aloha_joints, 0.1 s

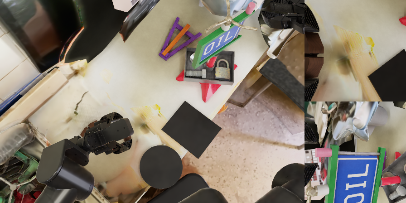R joints -124 -125 87 -128 102 -67 -22, 356 -504 358, 79 16 -59, -22 98 -2, 29. L joints -47 34 -72 -112 0 45 -47, 388 -49 40, 8 -54 -84, -96 20 -22, 71. Camera 146 6 1040, 25 -18 -95, -57 -82 0
[-0.814, 0.593, -1.259, -1.961, 0.000, 0.785, -0.814, 0.68, -2.164, -2.188, 1.511, -2.231, 1.789, -1.172, -0.384, 0.28]

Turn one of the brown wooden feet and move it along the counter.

[-0.729, 0.591, -1.157, -1.916, 0.095, 0.740, -0.762, 0.29, -2.164, -2.188, 1.511, -2.231, 1.789, -1.172, -0.384, 0.31]
